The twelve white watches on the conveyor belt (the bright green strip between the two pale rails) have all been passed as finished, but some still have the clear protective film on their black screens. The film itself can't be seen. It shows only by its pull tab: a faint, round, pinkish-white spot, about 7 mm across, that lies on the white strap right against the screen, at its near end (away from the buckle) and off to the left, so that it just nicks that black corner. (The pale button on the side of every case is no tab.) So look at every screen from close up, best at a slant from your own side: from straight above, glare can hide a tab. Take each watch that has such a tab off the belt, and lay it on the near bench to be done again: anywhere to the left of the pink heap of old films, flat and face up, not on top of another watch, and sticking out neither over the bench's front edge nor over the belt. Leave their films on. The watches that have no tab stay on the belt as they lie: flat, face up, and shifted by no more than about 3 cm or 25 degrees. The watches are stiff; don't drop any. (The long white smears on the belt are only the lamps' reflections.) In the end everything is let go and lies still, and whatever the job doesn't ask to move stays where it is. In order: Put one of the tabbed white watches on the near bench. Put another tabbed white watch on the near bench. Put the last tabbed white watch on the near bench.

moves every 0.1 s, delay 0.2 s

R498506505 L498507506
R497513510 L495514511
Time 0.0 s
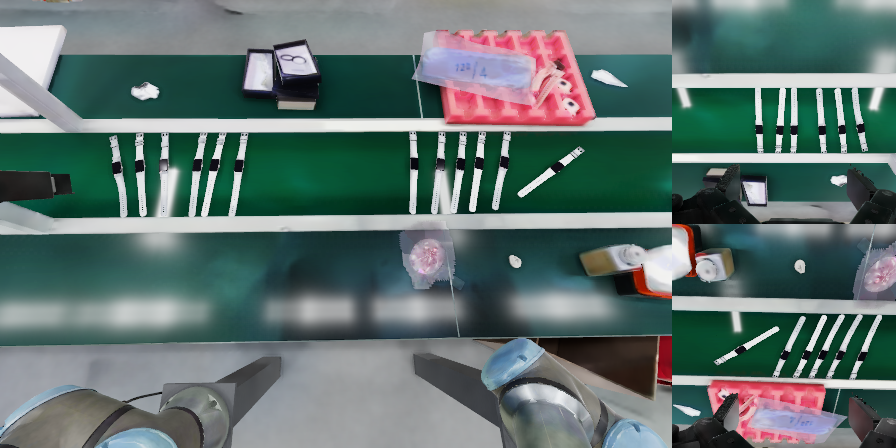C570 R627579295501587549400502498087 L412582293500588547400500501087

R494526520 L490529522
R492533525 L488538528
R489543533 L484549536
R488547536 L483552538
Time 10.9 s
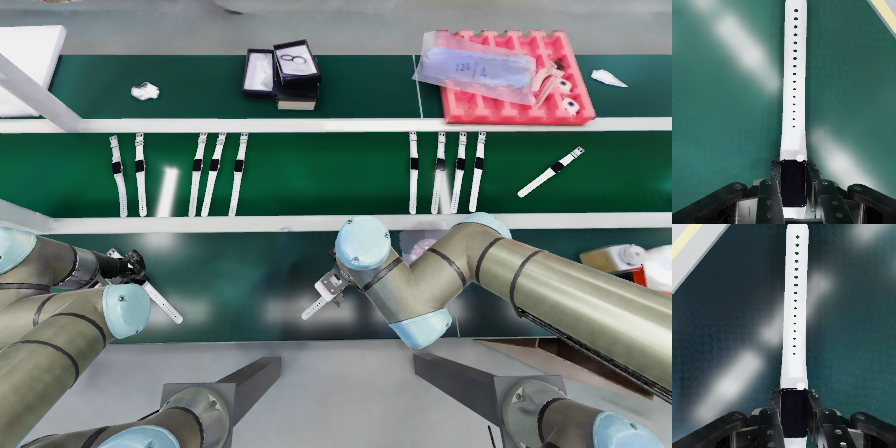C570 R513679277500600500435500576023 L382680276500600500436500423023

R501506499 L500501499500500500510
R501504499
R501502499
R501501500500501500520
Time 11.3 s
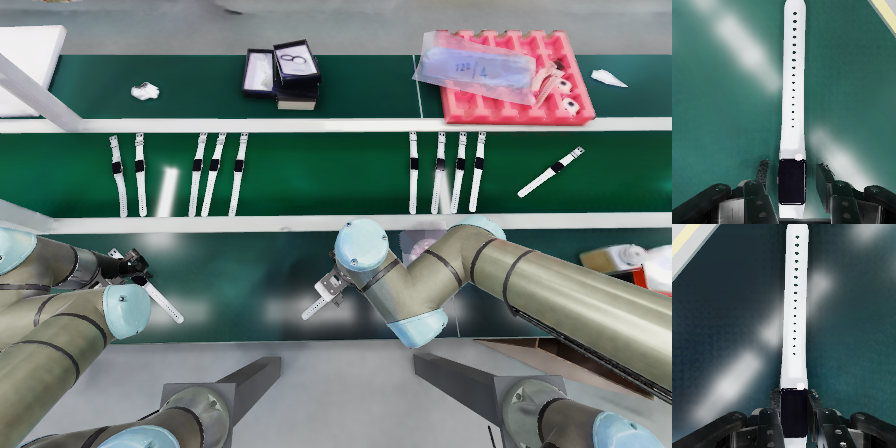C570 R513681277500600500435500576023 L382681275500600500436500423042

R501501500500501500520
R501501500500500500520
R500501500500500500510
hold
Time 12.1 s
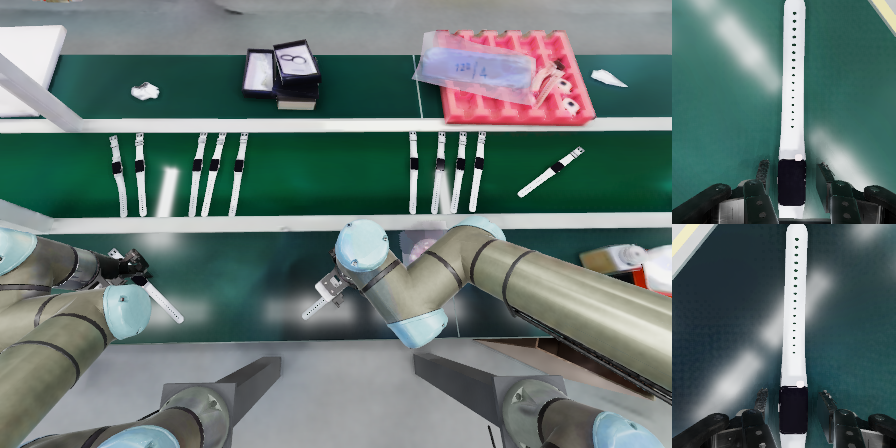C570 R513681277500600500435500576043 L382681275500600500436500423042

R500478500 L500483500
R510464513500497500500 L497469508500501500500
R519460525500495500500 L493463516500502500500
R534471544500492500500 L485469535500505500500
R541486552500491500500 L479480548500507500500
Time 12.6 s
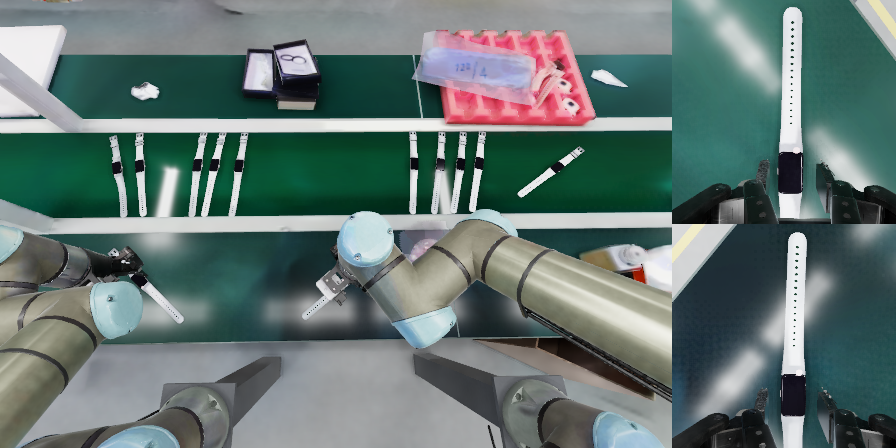C570 R518670282500600500432501573043 L381670279500600500435500424042

R548499559500489500500 L475494559500510500500
R547501558500489500500 L475500559500510500500
R547503558500488500500 L475504559500511500500
R547502558500488500500 L475503559500511500500
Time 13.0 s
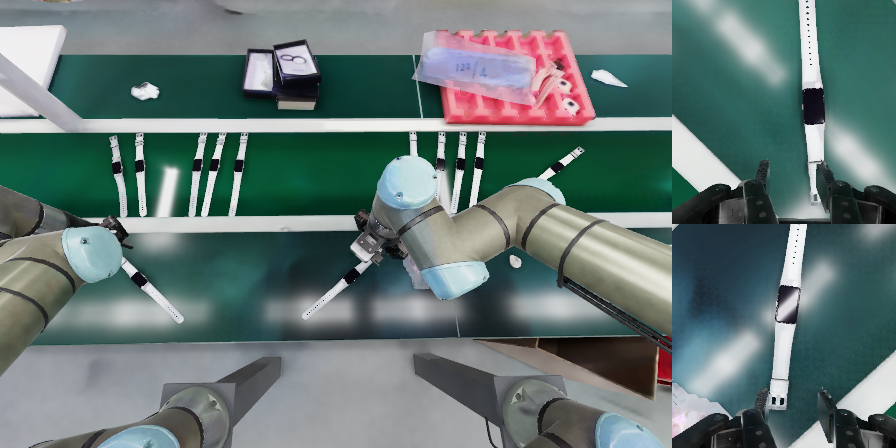C570 R532668300500600499424501565043 L373668296500600500428500431042

R548503559500487500500 L474503559500512500500
R548503559500487500500 L474504559500512500500
R547504558500486500500 L474504558500512500500
R547503558500486500500 L475504558500512500500
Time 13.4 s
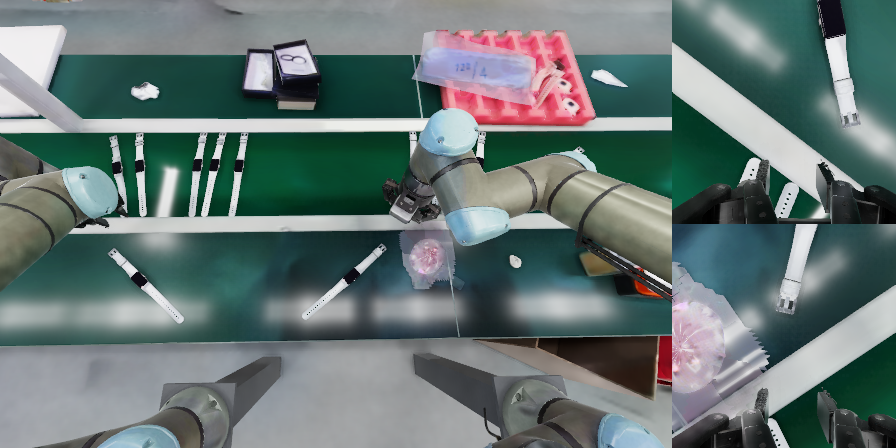C570 R550670321500600499414501552043 L364669318500600500418500442042

R547504558500487500500 L475504558500511500500
R548504558500488500500 L475505558500511500500
R544505553500489500500 L478505552500510500500
R540505549500489500500 L481505545500510500500
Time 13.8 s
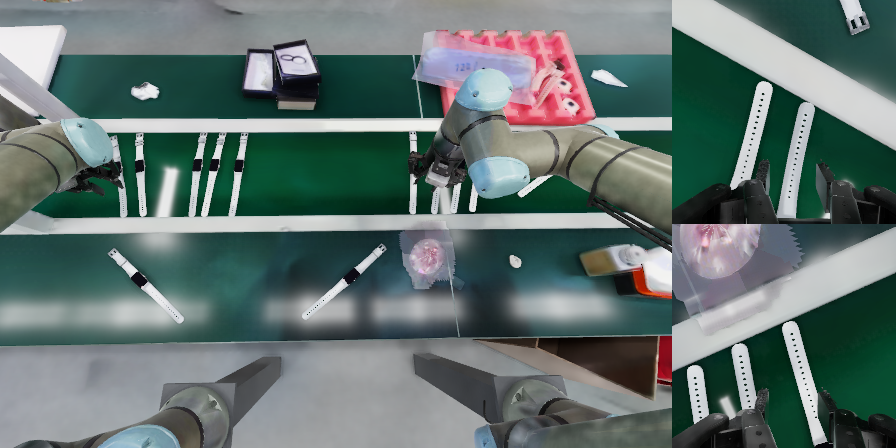C570 R567671342500600499407501537043 L355671339500600500411500455042

R528504535500490500500 L487504532500508500500
R520502525500491500500 L490503523500508500500
R509500511500495500500 L495501510500505500500
R505500505 L498500504
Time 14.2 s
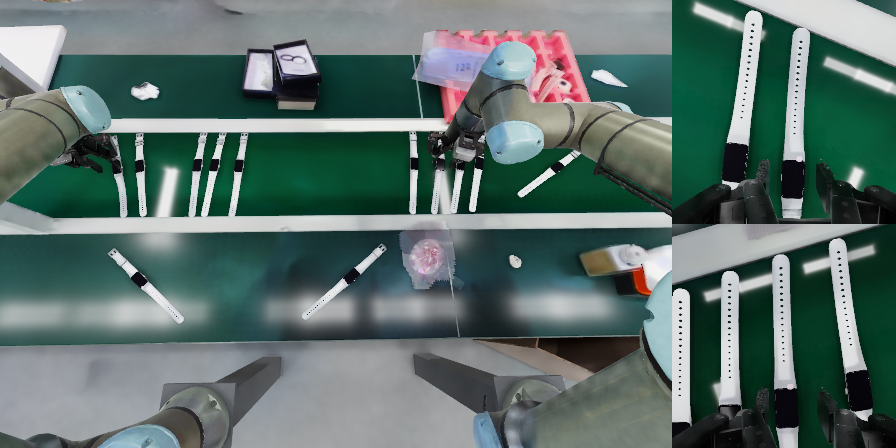C570 R579673356500600499403500524043 L350672352500600500406500465042

hold
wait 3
R499507501 L499506501
R498515501 L498514501500499500500
R498520500500499500500 L498519501
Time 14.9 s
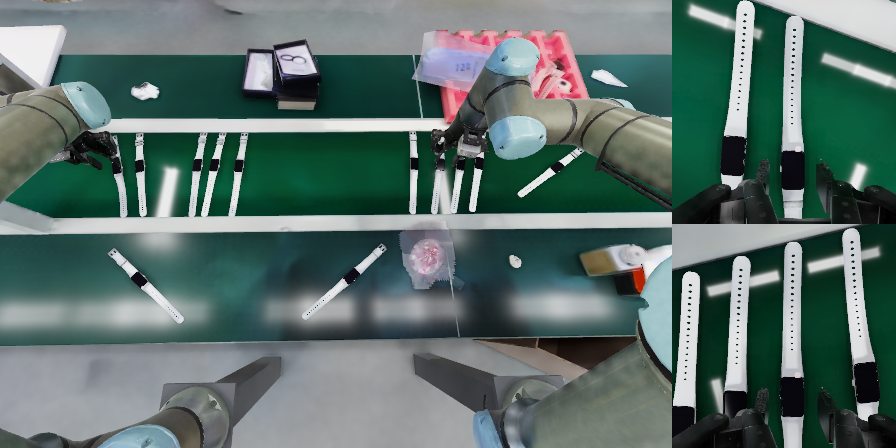C570 R580673357500600500403500523043 L349673354500600500405500467042

R499518499 L499519500
R500514499 L499515500
R500511500 L499512499
R499508500 L500508499
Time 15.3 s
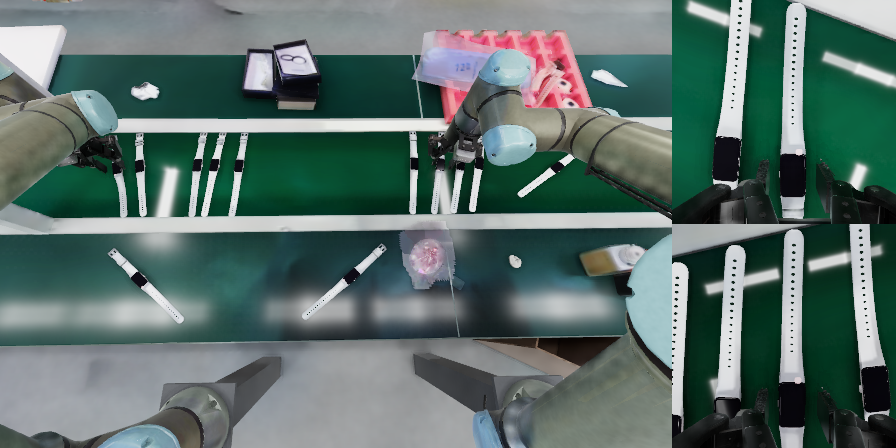C570 R580679357500600500402500522043 L349679354500600500406500467042

R499506500 L500507499
R500504499 L500504500
R500502499 L500503500
hold
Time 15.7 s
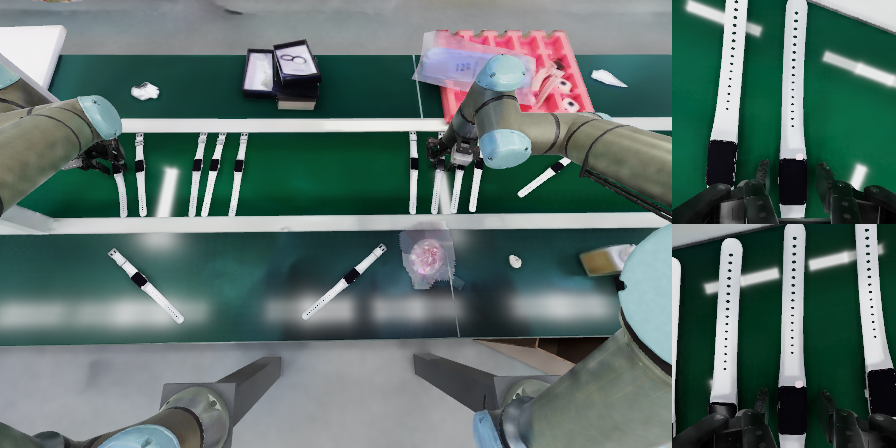C570 R580681357500600500402500522043 L349681354500600500406500467042

hold
hold
hold
hold
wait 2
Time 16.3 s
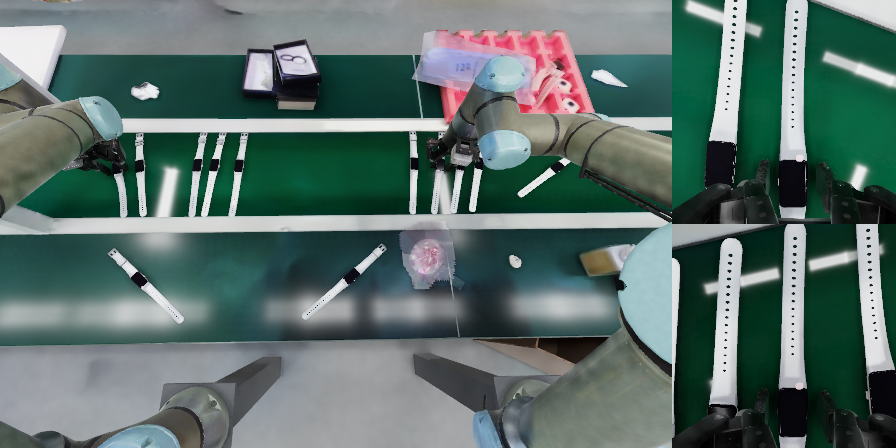C570 R580682357500600500402500522043 L349681354500600500406500467042

R500500500500500500492 L500500500500499500492
R500500500500500500492 L500500500500499500492
R500500500500500500493 L500500500500500500493
hold
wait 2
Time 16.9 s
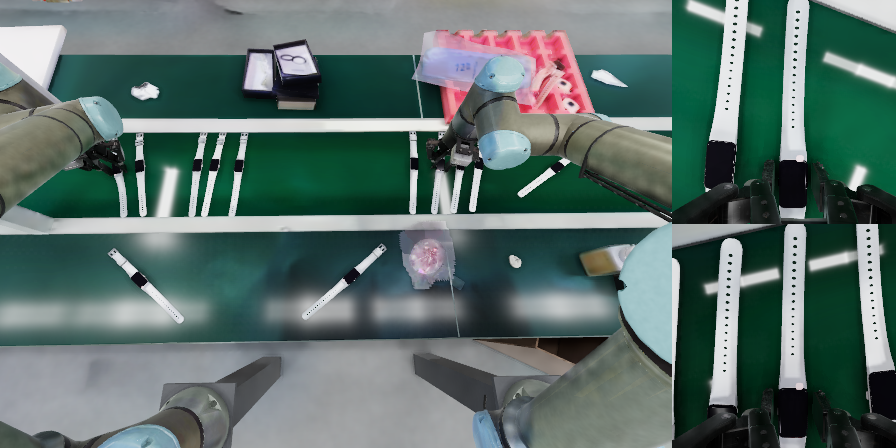C570 R580682357500600500402500522035 L349681354500600500406500466034

hold
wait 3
R500500500500500500466 L500499500500500500466
R500500500500500500466 L500499500500500500466
R500500500500500500468 L500499500500500500468
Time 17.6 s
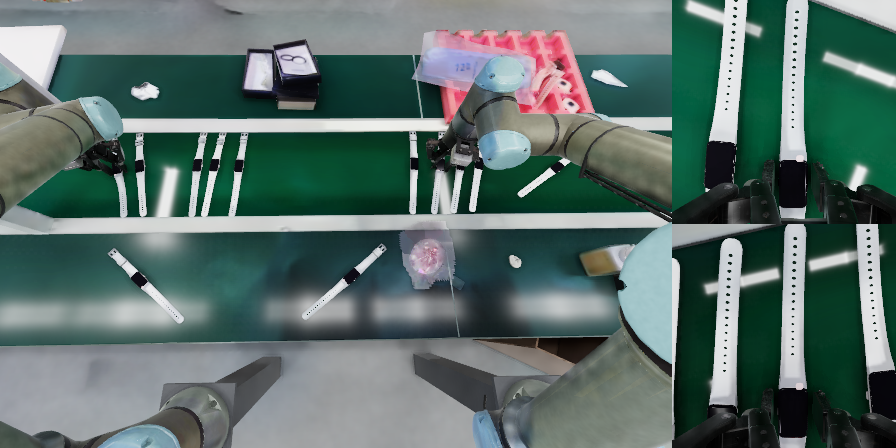C570 R580682357500600500402500522028 L349681354500600500406500466027

R500499500500500500478 L500499500500500500477
R500491500500500500478 L500490500500500500477
R500482500500500500478 L500481500500500500477
R500474501 L500474501
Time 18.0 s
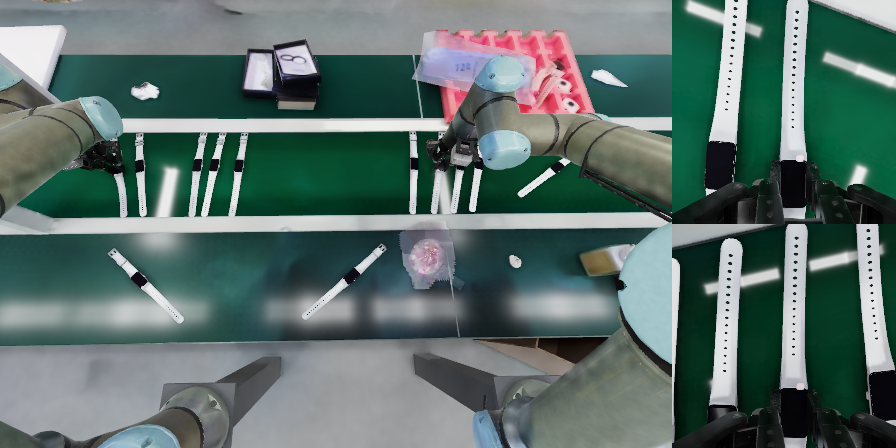C570 R580681357500600499402501522023 L349681354500600499406500466023

R500473502 L500475501
R500482502 L500484500
R500491501 L500492500
hold
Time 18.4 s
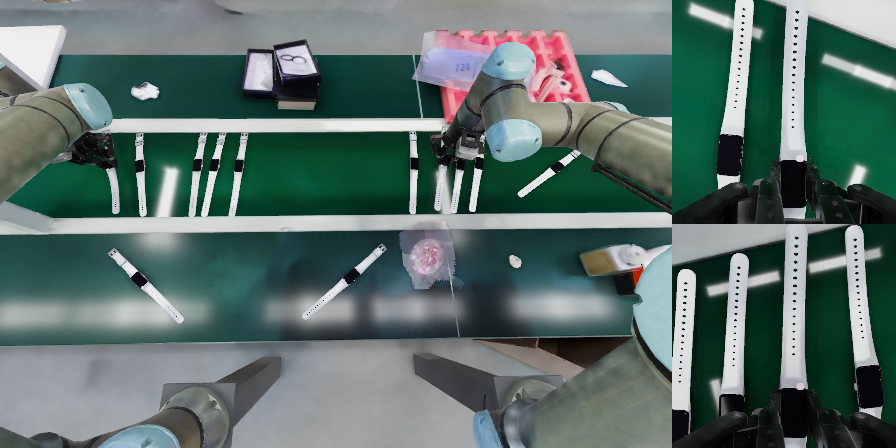C570 R580673357500600499402501522023 L349673354500600499406500466023

hold
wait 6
R492499493500503500490 L501499492500497500490
R484497485500505500490 L501497484500494500490
R468494471500508500490 L503494469500491500490
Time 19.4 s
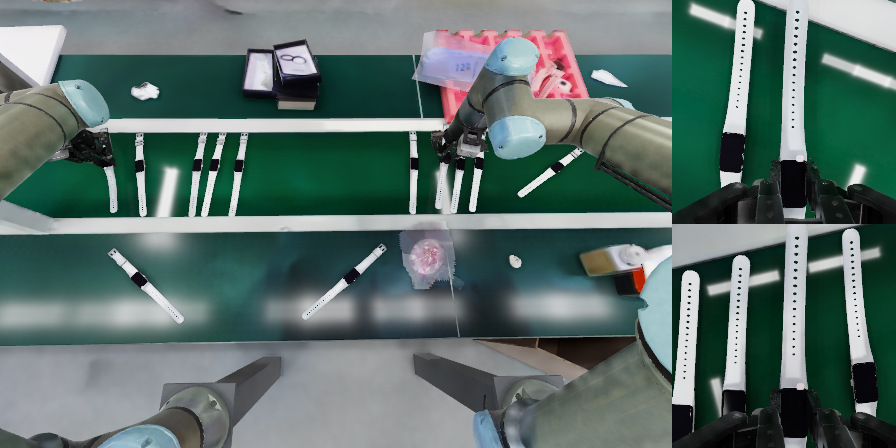C570 R579673357500600499403500522023 L349672353500600499406500466023

R459492462500509500490 L503493460500491500490
R449493453500510500490 L505493447500490500490
R447494451500511500490 L505495442500489500490
R444496449500511500490 L506497437500488500490
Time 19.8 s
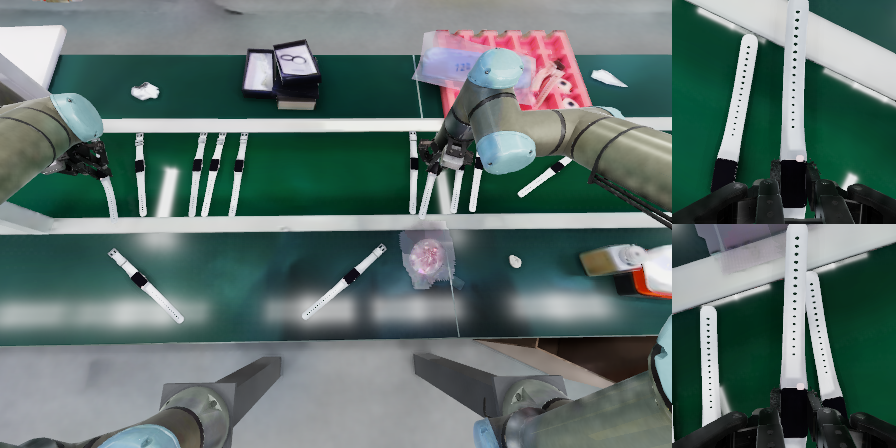C570 R566670344500600499406501533023 L350670340500600499411500455023

R444497449500512500490 L506498438500487500490
R444499448500512500490 L506499437500487500490
R445500449500512500490 L506500437500487500490
R445500449500512500490 L506501437500488500490
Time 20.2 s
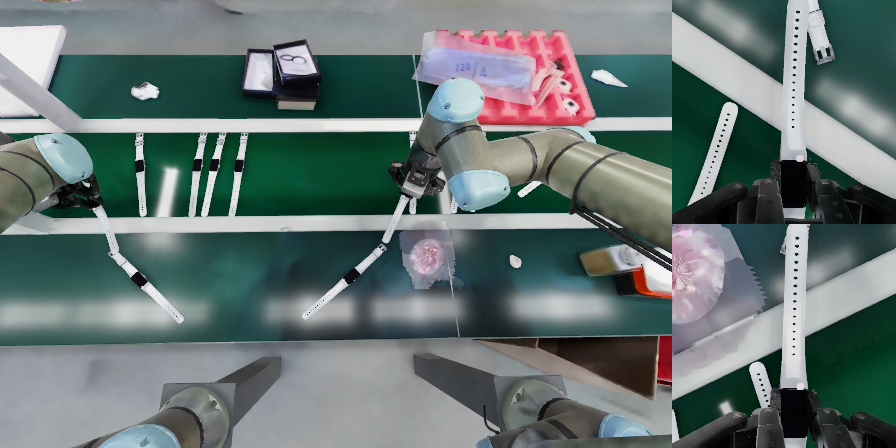C570 R545669326500600499412501547023 L352669317500600499419500442023

R445500449500512500490 L506501437500489500490
R445500448500512500490 L505502438500489500490
R445500448500512500490 L505503437500489500490
R445500448500512500490 L505509446500490500490
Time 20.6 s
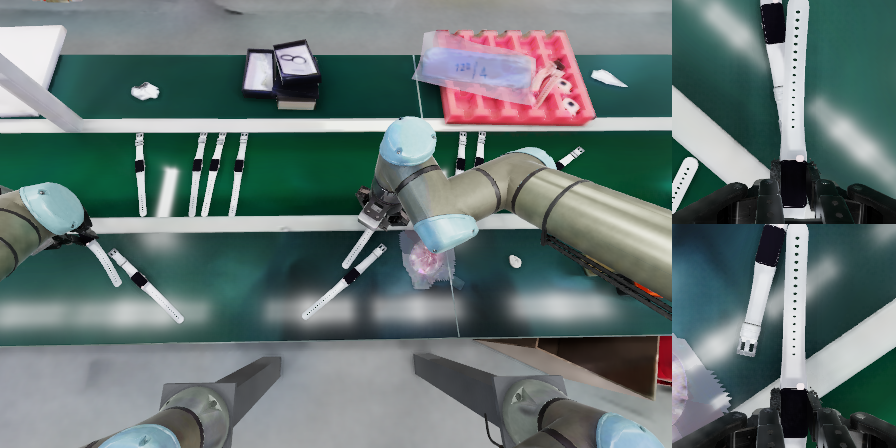C570 R525669307500600499420501560023 L354669294500600499428500431023

R445500449500511500490 L505514453500492500490
R445503450500510500490 L503520471500495500490
R446507451500509500490 L502521482
R458516461500508500490 L500519494
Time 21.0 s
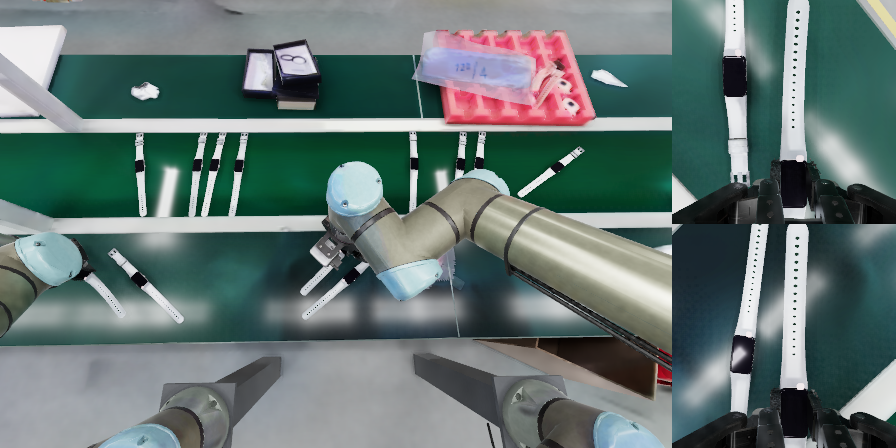C570 R505669288500600500429501570023 L356673276500600500436500423023

R469522472500506500490 L500516496
R485525487500503500490 L500511499
R493523493 L501509499
R499517499 L500507499
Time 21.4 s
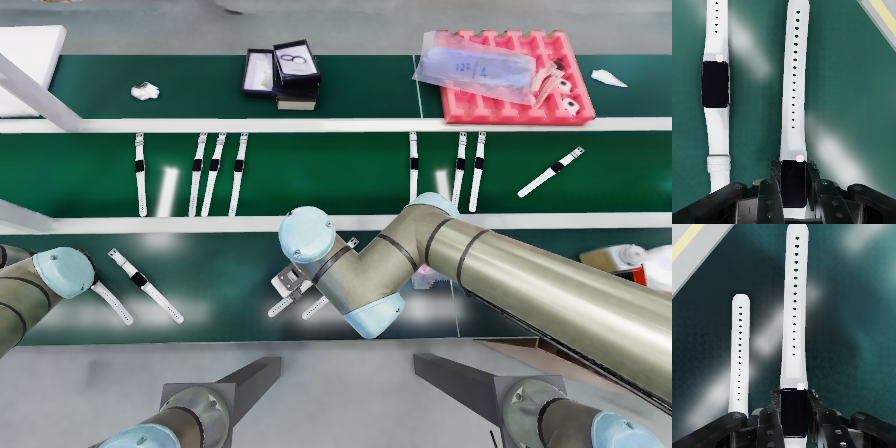C570 R492676277500600500435500576023 L356678275500600500436500423023

R500513499 L500506499
R500508499 L500504499
R500507499 L501502499
R500504499 L501502499500500500519
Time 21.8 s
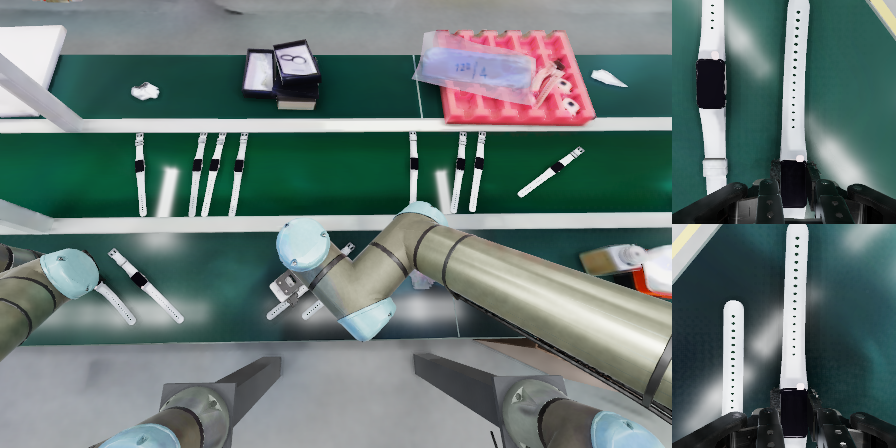C570 R492680277500600500435500576023 L356680275500600500436500423023

R500503499 L500502499500500500519
R500502499500500500520 L500501500500500500519
R500501500500500500520 L500501500500500500510
R500501500500500500520
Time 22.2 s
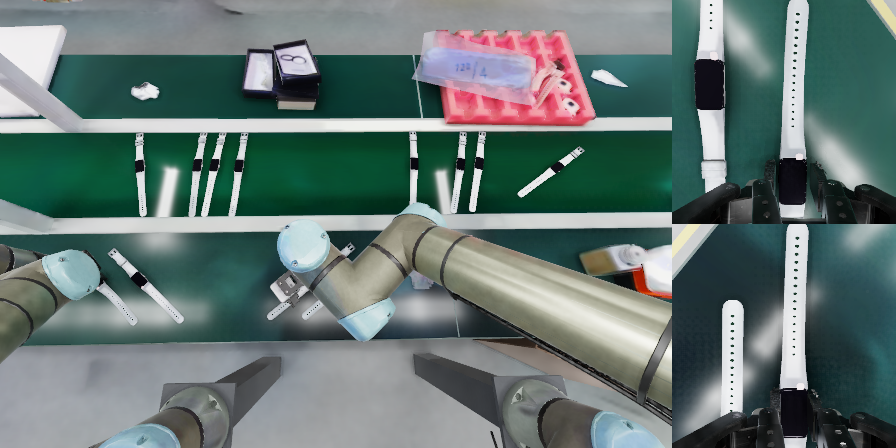C570 R492681277500600500435500576023 L356681275500600500436500423042

R500501500500500500510
hold
hold
hold
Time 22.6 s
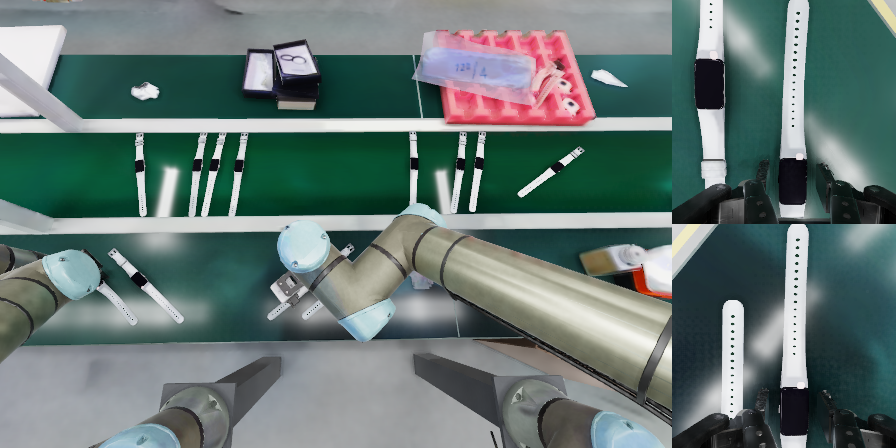C570 R492681277500600500435500576042 L356680275500600500436500423041

hold
R501492500 L500492500
R501484500 L500484500
R500467500 L500466500
R499455501 L500456501
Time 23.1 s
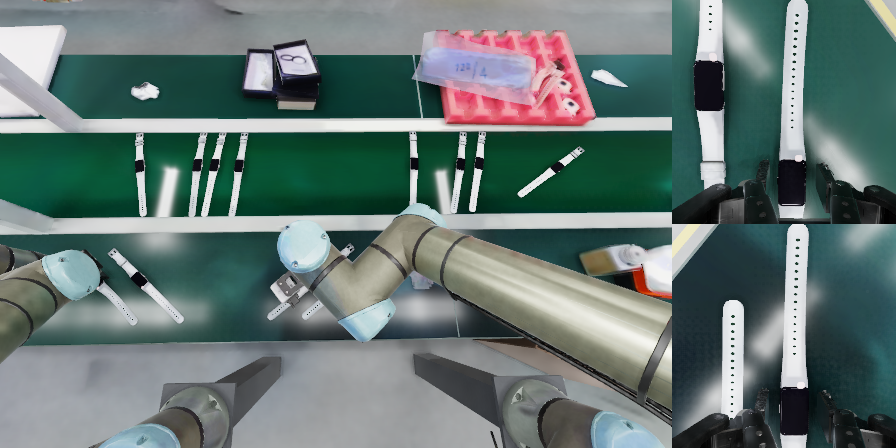C570 R492679276500600500435500576042 L356678275500600500436500423041

R499448501 L499449501
R499448501 L499450502
R499460501 L499460501
R499470501 L499470501
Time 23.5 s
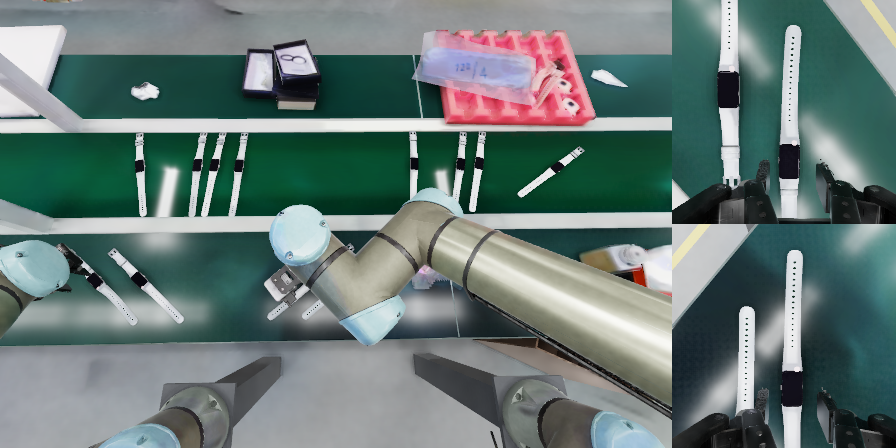C570 R492663277500600500435500576042 L356662275500600500436500423041

R500485500 L500486500
R499492501 L500493501
R499498500
hold
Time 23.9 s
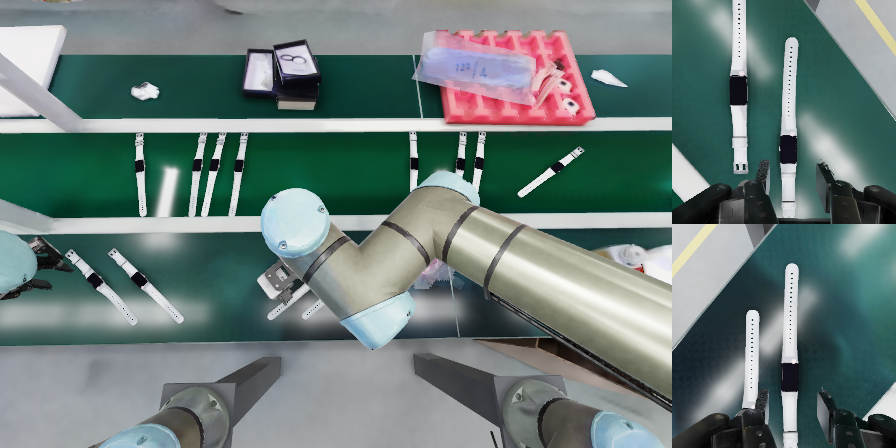C570 R492656277500600500435500576042 L356655275500600500436500423041

hold
hold
hold
hold
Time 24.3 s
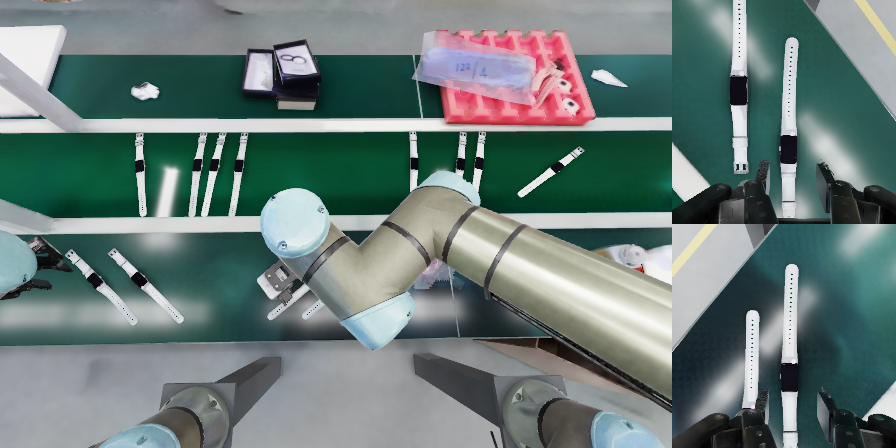C570 R492656277500600500435500576042 L356655275500600500436500423041

hold
hold
hold
hold
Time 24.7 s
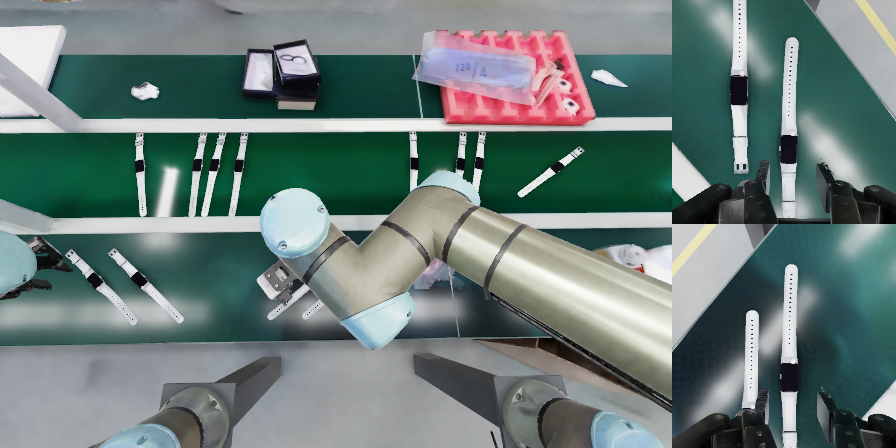C570 R492656277500600500435500576042 L356655275500600500436500423041

hold
hold
hold
hold
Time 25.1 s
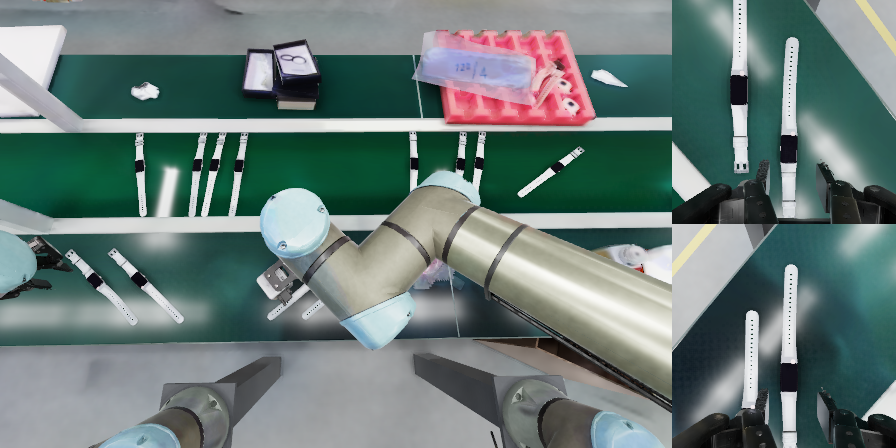C570 R492656277500600500435500576042 L356655275500600500436500423041

done
